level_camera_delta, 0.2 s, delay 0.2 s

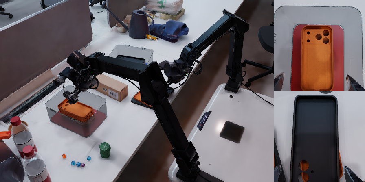R 146 800 1017, -38 84 39, 72 0 70, 88. L -253 711 832, -43 87 23, 47 0 89, 87. Camera 853, 0 63 77, 100 0 0

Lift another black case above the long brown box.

R501499504503501500501 L502499498499500500502
